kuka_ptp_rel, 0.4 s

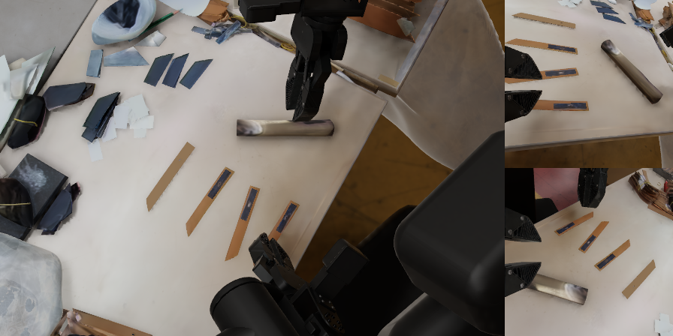R joints -86 -41 104 -93 -76 51 42, 362 -64 107, -36 51 -78, 80 -25 -54, 26. L joints -46 54 -103 -146 61 63 67, 228 102 54, 61 -22 -76, -79 -32 -53, 15. Camera 147 192 1205, 16 -13 -98, -62 -79 0

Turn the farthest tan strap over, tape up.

R: GRIP(26.6)
L: PTP_REL {A1 -1.30, A2 0.62, A3 0.58, A4 -0.20, A5 0.37, A6 0.09, A7 -1.50}
